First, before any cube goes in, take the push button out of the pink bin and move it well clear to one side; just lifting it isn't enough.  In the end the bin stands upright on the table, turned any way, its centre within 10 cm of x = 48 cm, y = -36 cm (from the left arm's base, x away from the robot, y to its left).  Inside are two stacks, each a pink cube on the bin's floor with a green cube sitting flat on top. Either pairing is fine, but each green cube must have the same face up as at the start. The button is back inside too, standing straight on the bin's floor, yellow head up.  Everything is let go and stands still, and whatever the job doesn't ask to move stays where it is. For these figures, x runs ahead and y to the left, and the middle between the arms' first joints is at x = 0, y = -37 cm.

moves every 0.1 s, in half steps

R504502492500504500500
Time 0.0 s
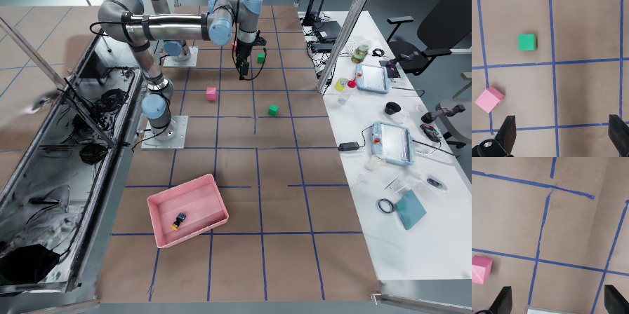C560 R503665463487599498520501402088 L515652592511599499497499400088

R514510470500512500500
R529522434500526498500
R544538385498542498500
R554554335498560496500
R557570283496578496500
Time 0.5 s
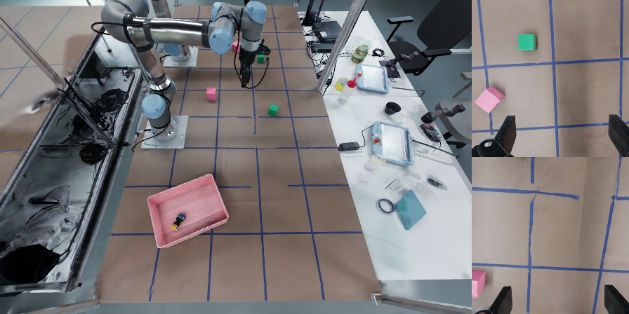C560 R508669451487599499504500400088 L515652592511599499497499400088

R550582233496594494500
R535568281496576496500
R517576250496586496500
R492584216496596496500
R487568268496578496500
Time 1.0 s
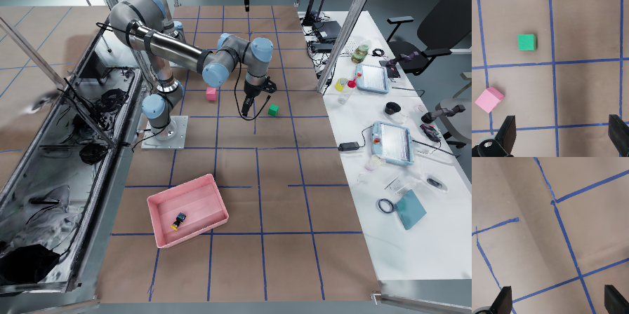C560 R513681414490599502460498408088 L515652592511599499497499400088

R460580229496590496500
R463560298496568496500
R431572257496582496500
R441556317496564496500
R405570269496582496500
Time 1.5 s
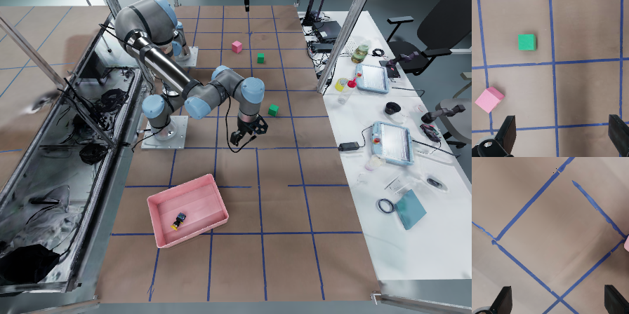C560 R507690382493600504430498429088 L515652592511599499497499400088

R420554325496562498500
R379568282496580496500
R402554333496562498500
R357566298496578496500
R317576281494592496500
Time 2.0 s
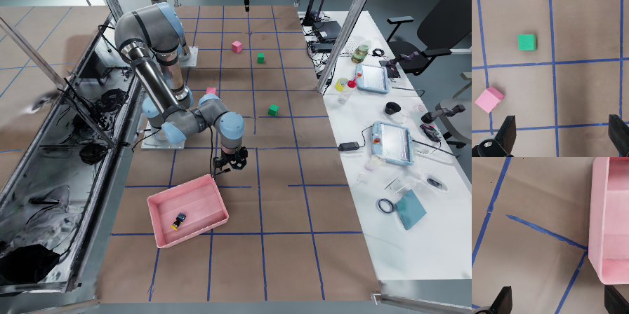C560 R493699353496600504409498459088 L515652592511599499497499400088

R343564320496576498500
R309570315496586498500
R356552370496562498500
R326556364496570498500
R306560369496574498500
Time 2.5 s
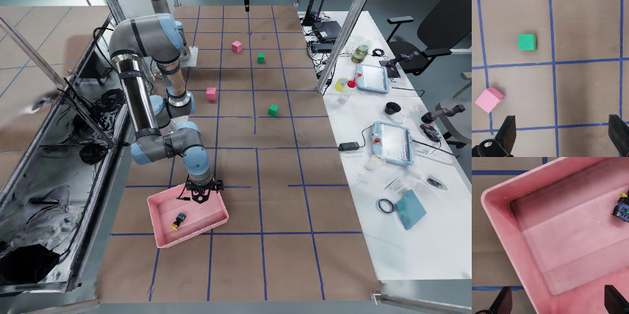C560 R468709326498600503400498498088 L515652592511599499497499400088

R288562371494578498500
R329550402496562498500
R339546418496556498500
R363538438496546498500
R391530454498536498500
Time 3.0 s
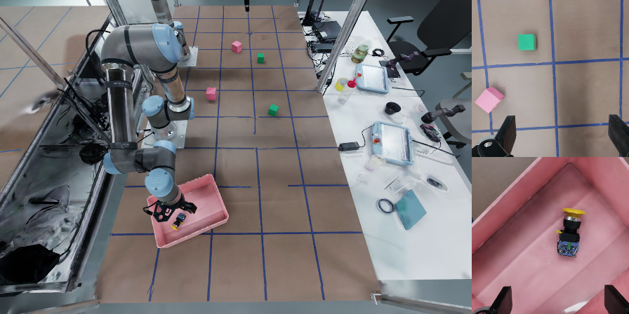C560 R439717309500600501406500534088 L515652592511599499497499400088

R426520469498526500500
R454512483500516500500
R476506490500508500500
R488504496
R494502498
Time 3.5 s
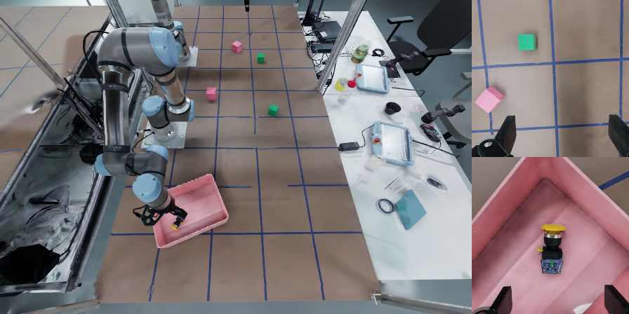C560 R432719306500600500409500542088 L515652592511599499497499400088

hold
hold
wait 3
R504532500500504500500
R508594502500510500500
R510624504500514500500
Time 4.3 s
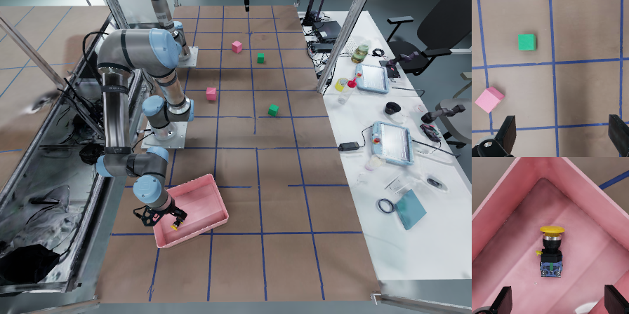C560 R432723306500600500410500544088 L515652592511599499497499400088

R510610504500512500500
R508578506500508500500
R506546504
R504522502
R502510502
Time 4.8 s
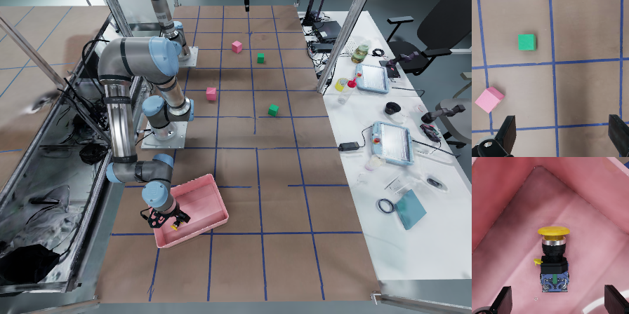C560 R433734307500600500412500548088 L515652592511599499497499400088

R502504502
hold
hold
hold
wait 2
R500510498500500500478
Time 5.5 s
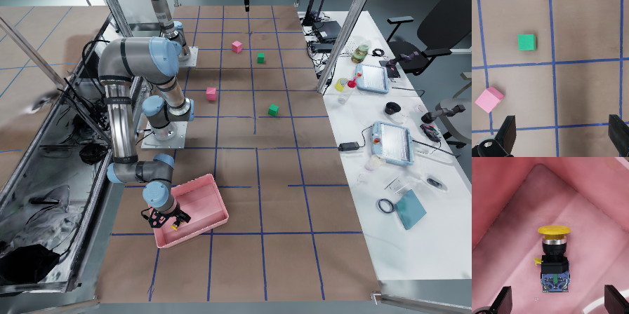C560 R433735307500600500412500548088 L515652592511599499497499400088

R500522498500500500478
R500534498500500500478
R500544500
R500548500500500500488
R500550500
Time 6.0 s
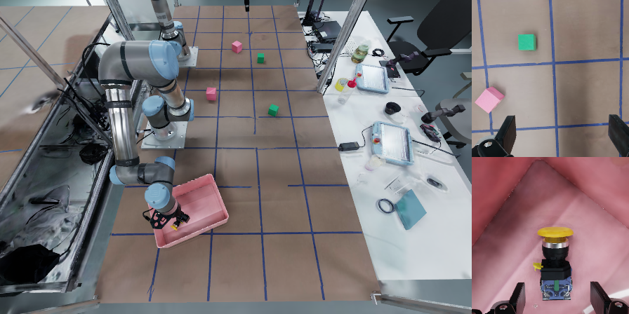C560 R433739307500600500412500547066 L515652592511599499497499400088

R500550500
R500540500
R500530500500500500460
R500518500500500500460
R500510500500500500460
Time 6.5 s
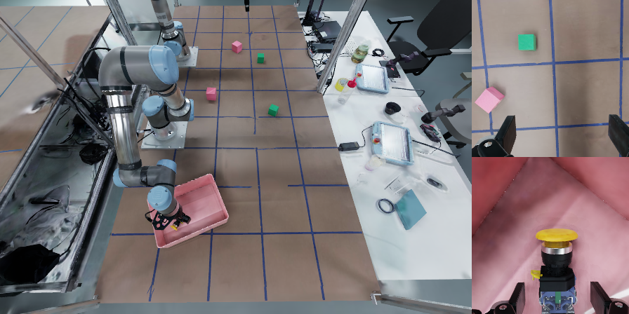C560 R433745307500600500412500547062 L515652592511599499497499400088

R500506500
R500504500500500500460
R500502500500500500460
R500502500500500500467
R500502500500500500467
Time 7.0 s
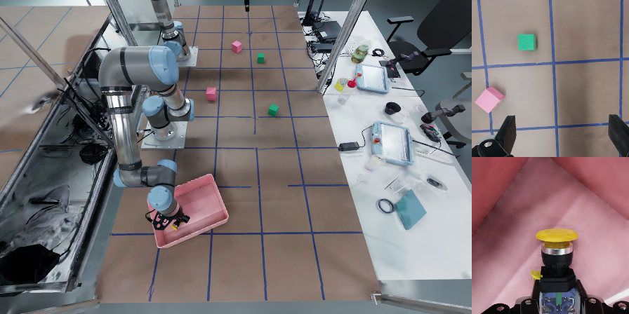C560 R433745307500600500412500547034 L515652592511599499497499400088

R500502500500500500467
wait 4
R500476500
R500450500
R514408514500492500490
R528368524500484500490
R553352549500470500490
R571346567500456500490
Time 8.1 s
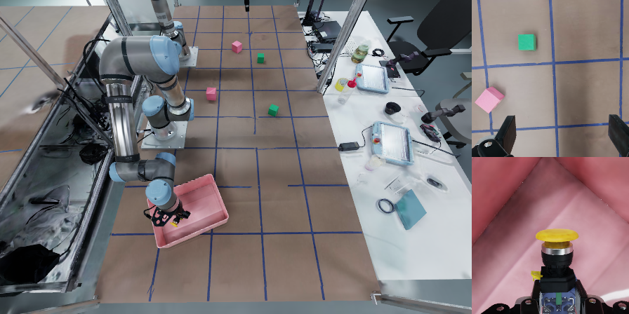C560 R436732310500600501409500542034 L515652592511599499497499400088

R561382559500462500490
R569390575500456500490
R575398587498450500490
R583394603498444500490
R590388617498438500490
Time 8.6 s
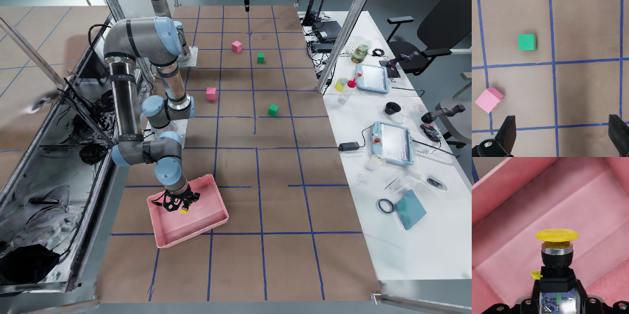C560 R447715321500600500402500519034 L515652592511599499497499400088

R569414595500452500490
R567412601500450500490
R567410607500448500490
R553428585500460500490
R537446561500470500490
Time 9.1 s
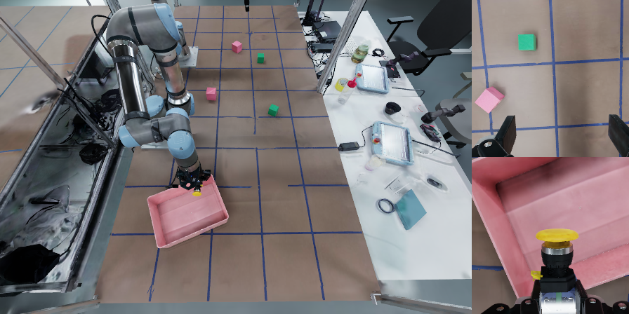C560 R457703335500600500400500494034 L515652592511599499497499400088

R520466536500482500490
R510480518500492500490
R504488508
R502492504
R500494502
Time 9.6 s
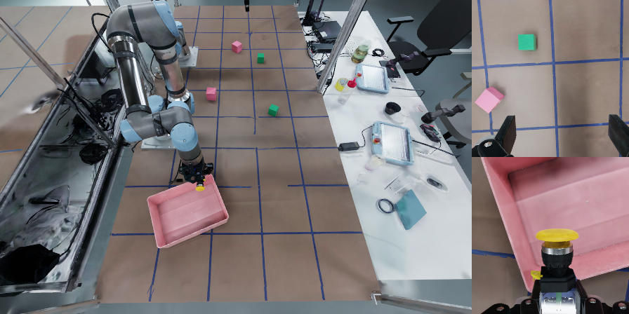C560 R460699340500600501401500487034 L515652592511599499497499400088

hold
hold
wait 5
R504508504500496500490
R516522520500484500490
R531544546500464500490
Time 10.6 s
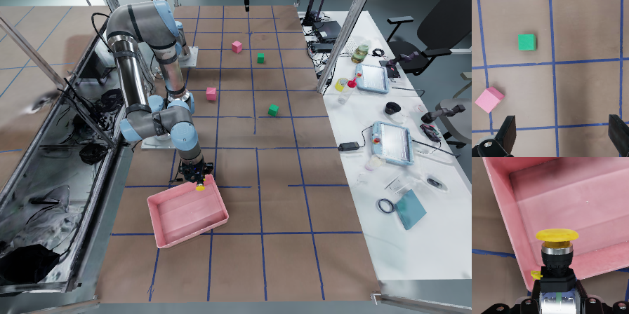C560 R460700340500600500401500485034 L515652592511599499497499400088

R549570579500442500490
R562596613500420500490
R570614647500402500490
R570630677500386500490
R563638701500376500490
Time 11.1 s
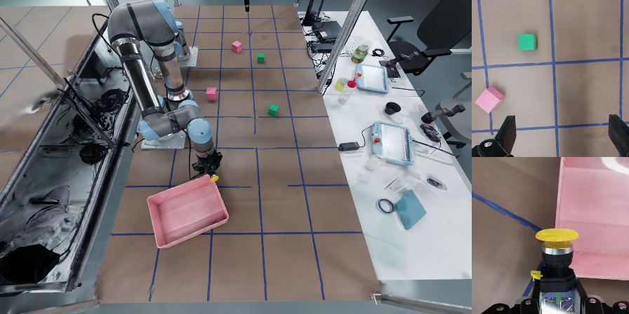C560 R469714358500600500416500446034 L515652592511599499497499400088

R549642717500370500490
R532608672500398500490
R516602674500400500490
R504596672500400500490
R492594676500400500490
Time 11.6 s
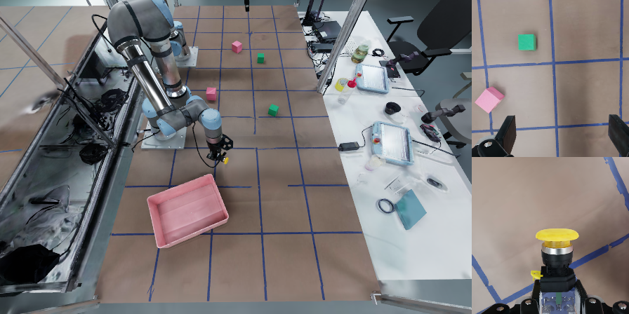C560 R474732385500600500458500409034 L515652592511599499497499400088

R484588670500402500490
R480576648500416500490
R480556612500436500490
R485536574500458500490
R491520544500474500490
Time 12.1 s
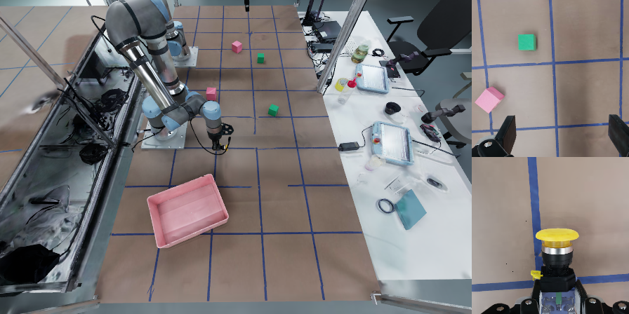C560 R472742404500600500495500400034 L515652592511599499497499400088

R494510524500486500490
R496504512500492500490
R498502506
hold
hold
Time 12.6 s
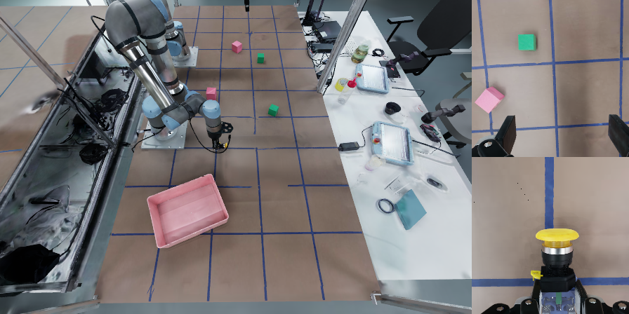C560 R472743407500600500501500400034 L515652592511599499497499400088

hold
hold
R500512500
R500524500
R500528500
R500524500500502500533
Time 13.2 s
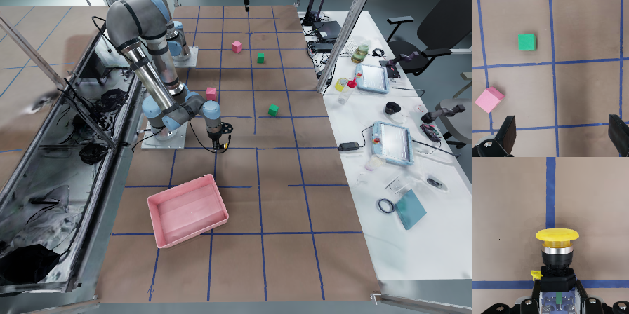C560 R472745407500600500502500400034 L515652592511599499497499400088

R500518500500502500533
R500510500500502500533
R500506500500502500533
R500504500500500500531
R500502500500500500515
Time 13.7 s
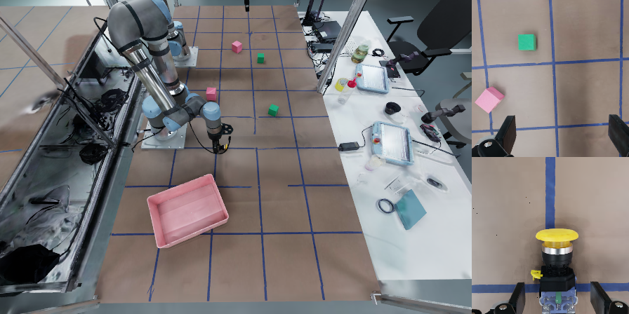C560 R472746407500600500501500400067 L515652592511599499497499400088

hold
hold
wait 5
R500452500
R500404500
R498362480498492498484
